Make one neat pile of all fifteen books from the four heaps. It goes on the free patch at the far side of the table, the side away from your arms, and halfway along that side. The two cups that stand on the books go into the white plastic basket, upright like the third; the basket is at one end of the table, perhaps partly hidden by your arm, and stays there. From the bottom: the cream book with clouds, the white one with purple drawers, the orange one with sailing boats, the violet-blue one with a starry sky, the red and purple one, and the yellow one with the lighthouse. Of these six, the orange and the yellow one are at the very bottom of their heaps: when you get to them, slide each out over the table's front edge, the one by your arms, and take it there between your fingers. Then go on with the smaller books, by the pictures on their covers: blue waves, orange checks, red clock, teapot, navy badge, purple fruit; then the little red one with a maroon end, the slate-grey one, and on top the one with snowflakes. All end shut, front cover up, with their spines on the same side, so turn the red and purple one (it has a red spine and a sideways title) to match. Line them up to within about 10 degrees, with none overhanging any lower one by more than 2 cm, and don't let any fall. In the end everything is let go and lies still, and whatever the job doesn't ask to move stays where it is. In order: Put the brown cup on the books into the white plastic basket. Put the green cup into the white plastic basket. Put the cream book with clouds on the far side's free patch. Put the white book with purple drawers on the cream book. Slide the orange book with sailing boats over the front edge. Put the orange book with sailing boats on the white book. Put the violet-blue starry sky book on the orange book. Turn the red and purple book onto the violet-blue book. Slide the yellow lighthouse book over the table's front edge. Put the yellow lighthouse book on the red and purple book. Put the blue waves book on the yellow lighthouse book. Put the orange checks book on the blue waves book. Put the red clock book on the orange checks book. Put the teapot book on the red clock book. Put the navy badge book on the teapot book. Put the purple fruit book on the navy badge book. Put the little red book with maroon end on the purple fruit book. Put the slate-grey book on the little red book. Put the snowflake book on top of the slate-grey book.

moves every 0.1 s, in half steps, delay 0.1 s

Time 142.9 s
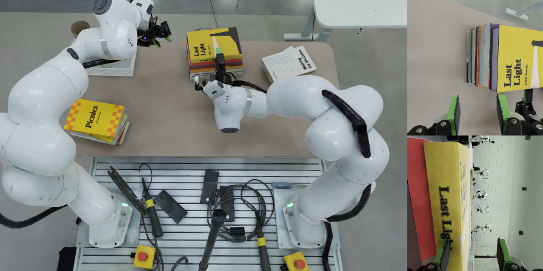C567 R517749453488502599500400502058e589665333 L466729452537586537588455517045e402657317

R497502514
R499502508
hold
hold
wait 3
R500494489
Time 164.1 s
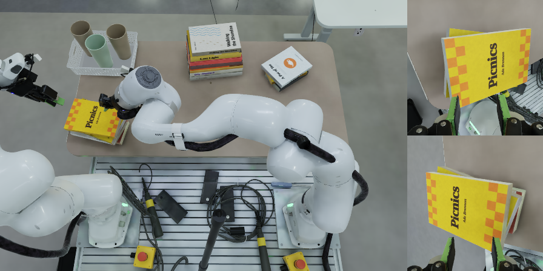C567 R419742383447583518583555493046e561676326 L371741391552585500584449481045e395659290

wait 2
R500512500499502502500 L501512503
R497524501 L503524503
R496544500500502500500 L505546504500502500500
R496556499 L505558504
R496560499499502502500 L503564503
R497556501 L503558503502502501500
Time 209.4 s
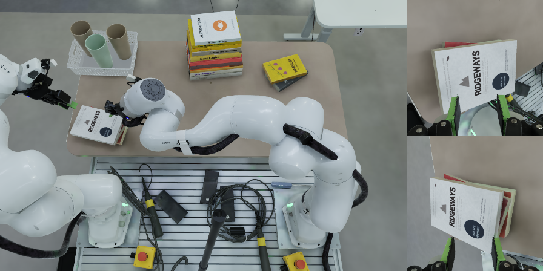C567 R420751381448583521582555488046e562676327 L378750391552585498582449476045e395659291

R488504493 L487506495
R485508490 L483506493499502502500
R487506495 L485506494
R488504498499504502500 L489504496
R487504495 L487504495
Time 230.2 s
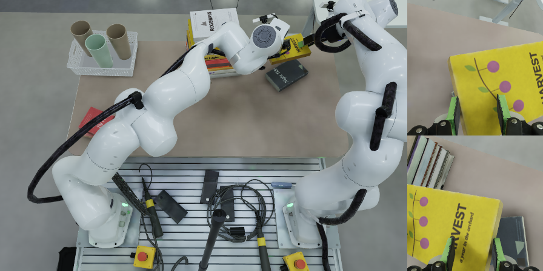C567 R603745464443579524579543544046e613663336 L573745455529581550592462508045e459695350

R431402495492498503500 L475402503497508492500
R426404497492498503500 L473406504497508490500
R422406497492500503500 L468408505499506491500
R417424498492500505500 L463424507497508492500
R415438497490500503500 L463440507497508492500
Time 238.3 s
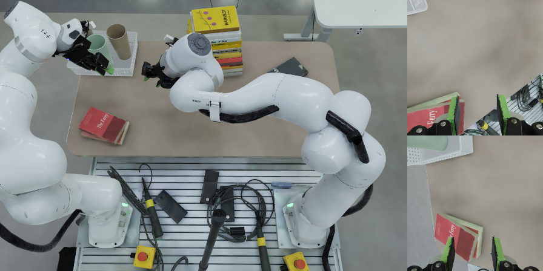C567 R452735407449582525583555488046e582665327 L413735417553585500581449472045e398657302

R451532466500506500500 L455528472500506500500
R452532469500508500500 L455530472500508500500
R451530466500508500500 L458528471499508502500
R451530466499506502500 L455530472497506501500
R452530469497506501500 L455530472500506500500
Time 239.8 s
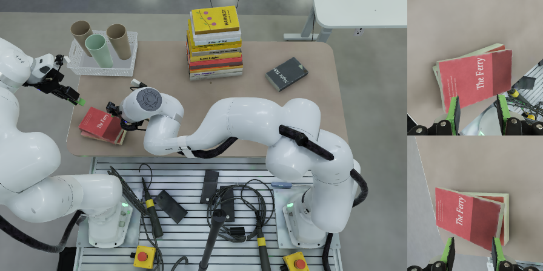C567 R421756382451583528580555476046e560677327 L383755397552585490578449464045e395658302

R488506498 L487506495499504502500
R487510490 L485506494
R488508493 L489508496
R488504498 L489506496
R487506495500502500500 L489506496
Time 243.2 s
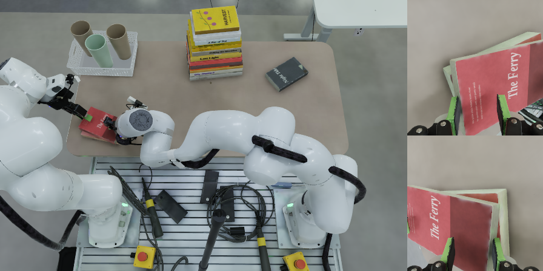C567 R413779381453583531579555472046e548690328 L383778393550586488577450461045e395657311

R485492505 L520500488
R487492506 L520500488
R487492506 L521500489
R488492504 L521500489
R488492504 L521500489
R488492504 L521500489
R488492504 L521500489
R487492506 L521500489
R487492506 L521500489
R488492504 L521500489
R488492504 L521500489
R488492504 L521500489
R488492504 L521500489
R487484506 L522492487
R487474506 L522482487
R492454510 L530460490
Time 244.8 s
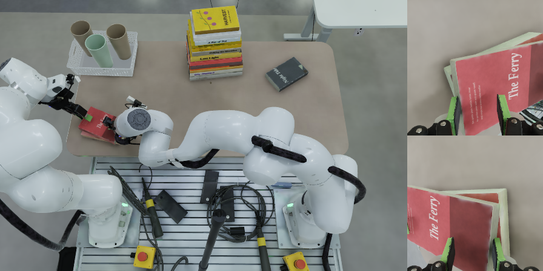C567 R412778381454583530579554472046e549689328 L383777393549587489578451460045e395657308

R497436514 L535446492496500494500
R511434526500496504500 L551442502496498494500
R522440532500492504500 L561450509496496494500
R536436544502490507500 L576446521496496494500
R543428549502490507500 L583436524497494492500
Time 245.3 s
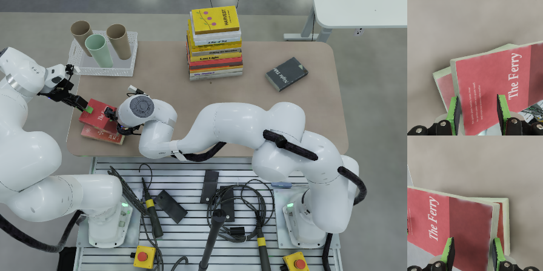C567 R418766386454584529581553474046e555683329 L388766397549587491579452463046e396657302

R549420551502490507500 L589428526495494492500
R549422551502490507500 L591430527497494492500
R549422551502490507500 L590430528497494492500
R547422550502490507500 L590430528497494492500
R546422548502490507500 L589428526495494492500
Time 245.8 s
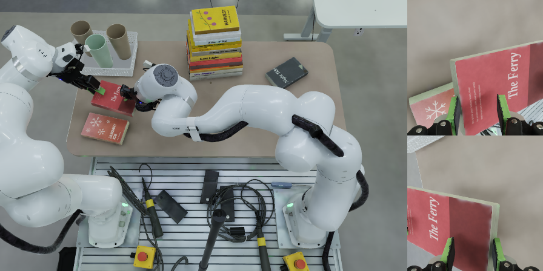C567 R437747400452584526582554481046e570672331 L406747409551586496581450469046e398657300

R548422549502490507500 L590428528496496494500
R548424549502490507500 L591428531496496494500
R546424548502490507500 L591430531497494492500
R544424547502490507500 L589430530497494492500
R542424546502490507500 L587430530496494494500
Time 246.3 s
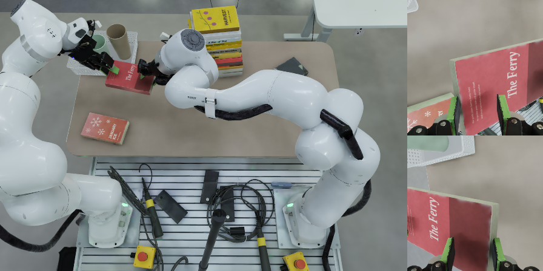C567 R453731413449583523583554488046e581666330 L421730419553585500582449474046e399657302

R539426543502490507500 L586430531496494494500
R535430542502490507500 L583434530498496495500
R527442534502492507500 L574446525498496493500
R523450530500492506500 L571452521498496495500
R523458530502492507500 L569460520498496495500
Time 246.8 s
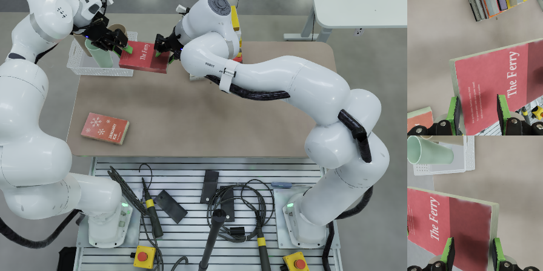C567 R469715425447583519584555494046e588664329 L437714429554584503583447480046e401657308

R526460534502492507500 L572462524498496495500
R527466534502492505500 L576470525498496493500
R526470532500492504500 L576474525498496493500
R527476534500492506500 L577480528500494496500
R527482536502492507500 L577482528500494496500
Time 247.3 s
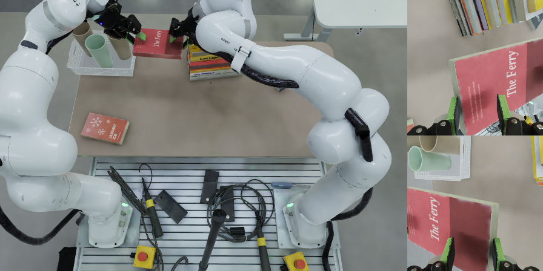C567 R482708435446583516584555499046e591663331 L450708438555583506583446485046e403657314

R528488539502492507500 L576490530500494496500
R527492536502492507500 L576492530498494495500
R527492536502490507500 L578494530500494496500
R527494536502490507500 L578494530500494494500
R525492535500492506500 L576494530500494494500
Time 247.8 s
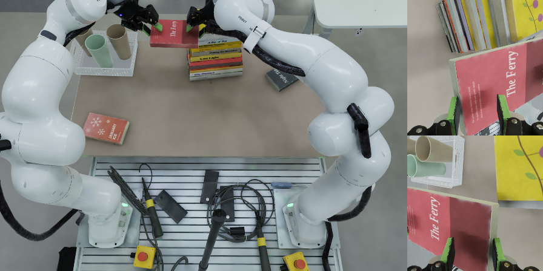C567 R496708446445582514583555505046e593664335 L464708447555583510583446490046e407658322

R525492535500492506500 L576494530500494494500
R527492536500490506500 L578494530500494496500
R525494535502490507500 L578494530500494496500
R525494535502490507500 L578494532501494496500
R525494535500492506500 L576496532501494496500
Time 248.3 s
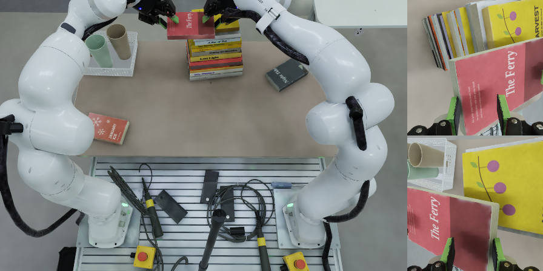C567 R510709458444582511583555511046e594667342 L478708456556582514583445495046e411661331

R525492535500490506500 L576494532500494496500
R524492537502490507500 L576494532500494496500
R525492535502492507500 L575494533501494496500
R522492532500492506500 L573494528501494496500
R504490519500494506500 L554494517
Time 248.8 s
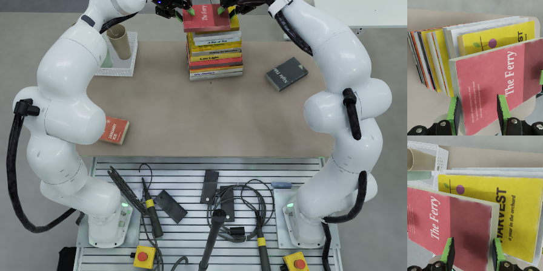C567 R524709468443582508582556516046e596671349 L492709465556581518583444499046e416664340

R494496515500494506500 L544498513
R493498512500494506500 L542502512501498496500
R501500515500494506500 L549504513
R496498511500494506500 L545502511501496496500
R482500502500496506500 L533502504
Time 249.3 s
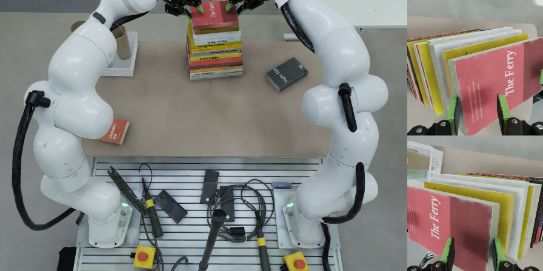C567 R530712473443582506581556518046e597675355 L498711469556581519582443501046e418667344

R475504497500498506500 L526506499
R476508495500498506500 L524510499
R476506495502498507500 L524508499
R478504496502498507500 L527506498
R478504496500498506500 L527506498
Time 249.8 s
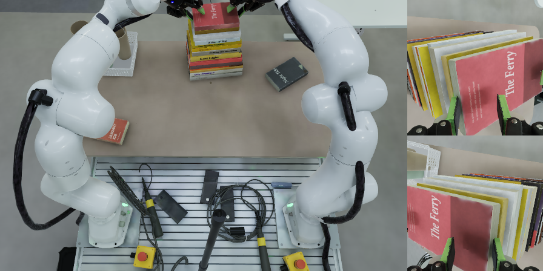C567 R530714474442581506581556519046e597675355 L498714470555581519583444502046e419667345

R476504495500498506500 L525504497
R474502494500498506500 L523502496
R474502494 L523502496
R474500494 L523502496
R474500494 L523502496
R474500494 L523502496
R474500494 L523502496
R474500494 L523502496
R474500494 L523502496
R474500494 L523502496
R474500494 L523502496
R474500494 L523502496
R474500494 L523502496
R474500494 L523502496
R488502498 L508502495
R503502499 L496504494
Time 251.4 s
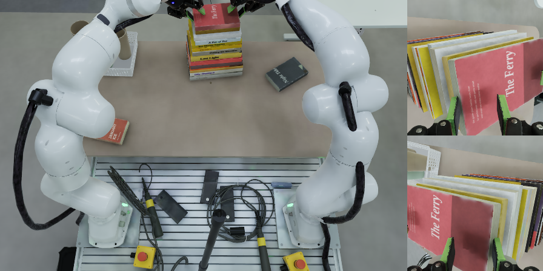C567 R531715474442581506580557519046e598675355 L498714470555581520582443502045e419667345

R514492501 L485492494
R526478504 L474480496
R529450503502496501500 L487450495502498501500
R526438499 L511438489
R540460496500494500500 L544458485501492503500
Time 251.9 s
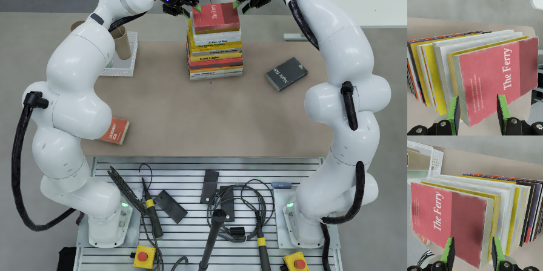C567 R536707474440580505579558520046e600675356 L497706468557580520581442501045e418666343

R556488494501490498500 L556486483501488503500
R564502495503488499500 L565504482504488501500
R558498495504490500500 L563500482504490501500
R557496492504490501500 L557498479503490503500
R559498491502490501500 L559498480503488503500
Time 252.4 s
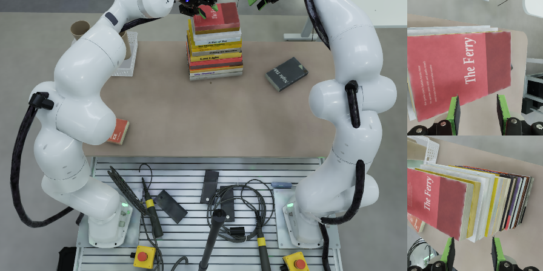C567 R552705473442581502578555528046e604675357 L513705463553580526582443508045e422666341

R559500491502490501500 L562500483503488503500
R556498494503490499500 L562502483504490501500
R556502494504490500500 L562502485504490501500
R559504493504490500500 L562504485504488501500
R559512493502490501500 L562508485501488503500
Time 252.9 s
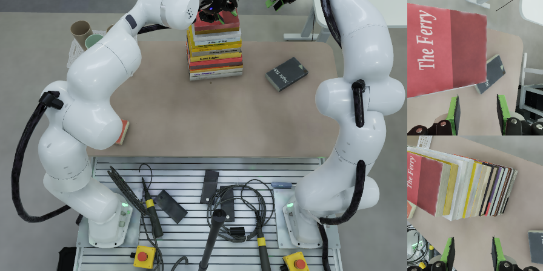C567 R568706472443582499576554536046e609675357 L529706458549581532582444514045e428668341

R555514491502490501500 L562512485501490503500
R553520495504490500500 L559518486503490503500
R552524494504490500500 L557522486504490501500
R550530492502492501500 L555528485504490501500
R549532491502492501500 L552530488504490501500
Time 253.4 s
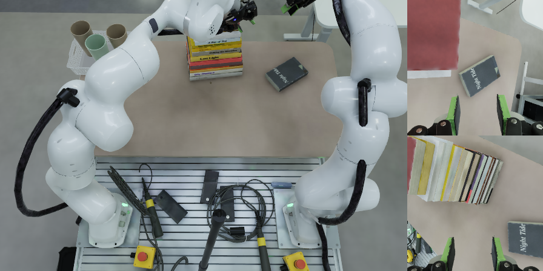C567 R582712470444582496574553542046e612675357 L545712453545581537581445520045e435671342

R546538492504492500500 L551534490504490501500
R542542493504492500500 L549538489502492501500
R539546494504494501500 L544542491502492501500
R538550496502494501500 L542544493504492501500
R534552496502494501500 L540546492504494501500
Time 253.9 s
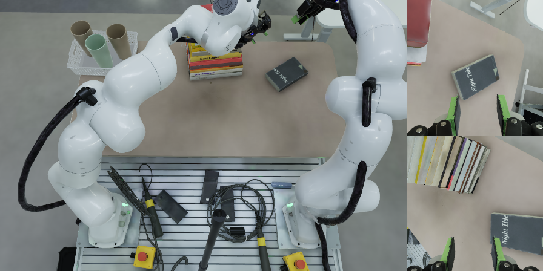C567 R594724468444583494571552547046e615674356 L558724450541581541580446526045e442676344

R529552496504494500500 L538550491502494501500
R529556498504494500500 L532552495502494501500
R529556496504494501500 L533550493504494501500
R529554496502494501500 L535550492504494501500
R531556497 L535550492502494501500
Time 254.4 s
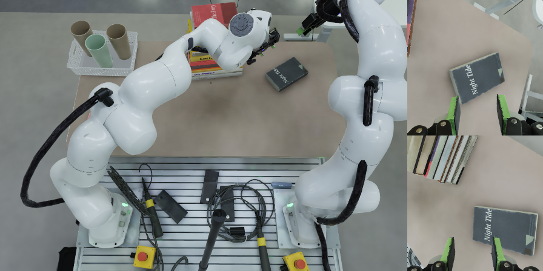C567 R602738467445583492569550552046e617675356 L567739447538582543580447529045e450682345

R529556498504494501500 L536550495502494501500
R529556498504494501500 L534550494504494501500
R531556497503496499500 L535550492504494501500
R529556496503496499500 L535548492503494499500
R513532499 L522526498
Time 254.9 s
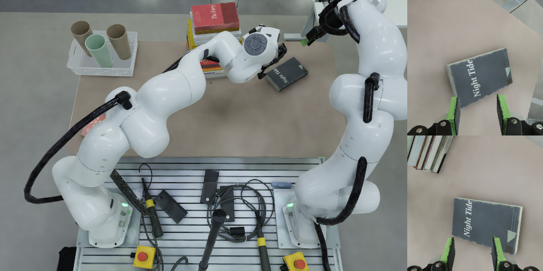C567 R610753466446584491568549555046e619677358 L576754445535582545579448532045e457689346

R513526499504496501500 L517520500
R515526499 L516520498502496501500
R518534498 L521528495
R511526500502498501500 L519520495
R506514500 L513508501
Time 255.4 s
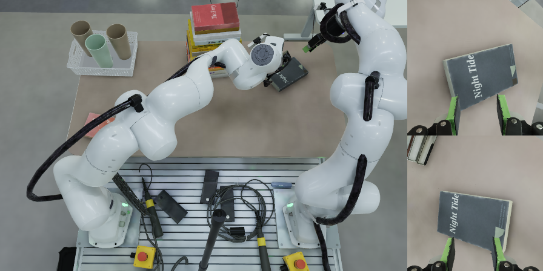C567 R613761466446584491566549557046e620678360 L580761444534582546579448534045e461695346

R506512500502496501500 L508506501502498501500
R509516499 L511512498
R506514500 L511510498
R506510500 L509506499503498499500
R506510500 L506506500
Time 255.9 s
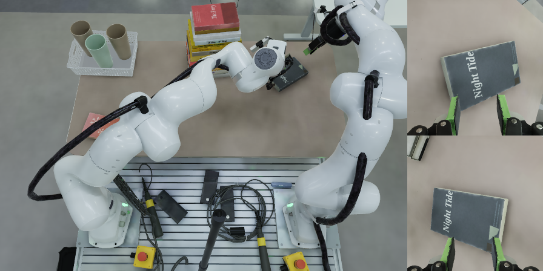C567 R615764466446584490566549558046e620679361 L582764444533582547578448534045e464698347

R506514500 L510508497502498501500
R504508501 L507502498
L504496501
L500494500
L500496500
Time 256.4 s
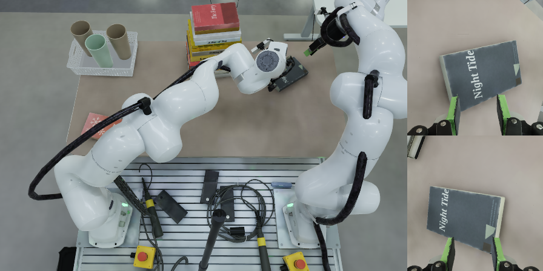C567 R616766466446584491566549558046e621680361 L583766443533582547578448535045e465699347

L501496498
hold
hold
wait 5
R498512499 L500512500
R496524499 L499522502
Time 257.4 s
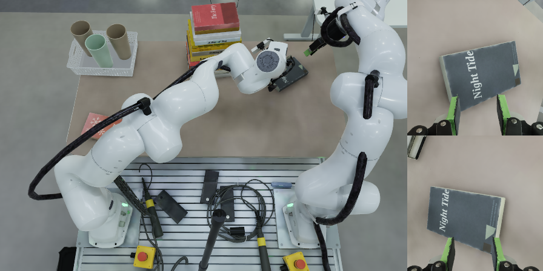C567 R616766466446584491565549558046e621680361 L583766443533582548578448535045e465700347

R496546499 L499544504
R496556500 L500556506
R495564502 L502562505
R495556502 L505556504
R497534501 L503532503
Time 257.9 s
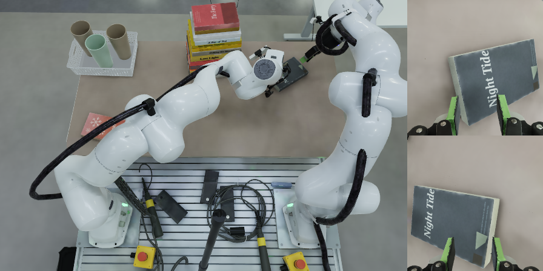C567 R615778465446584491565549558046e621682363 L583778444533582547578448535045e466703348

R498526499 L503526503
R498526499 L503524503
R498530499 L505528504
R491518496 L512516509
R485502494 L515500512
